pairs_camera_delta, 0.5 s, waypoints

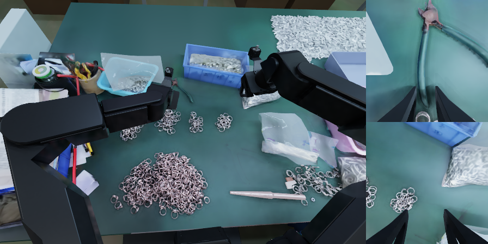R 223 -100 572, -12 23 97, 97 -19 16, 47. L -65 -87 681, 3 -3 100, 98 21 -3, 24. Base. Camera 583, 6 -47 -88

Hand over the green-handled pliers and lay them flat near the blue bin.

R: position x=+0 y=+0 z=+0 rotation rx=-0.1 ry=+0.0 rz=+0.1 grip=+1 | L: position x=-16 y=+9 z=-82 rotation rx=+0.9 ry=+0.3 rz=+0.2 grip=+1
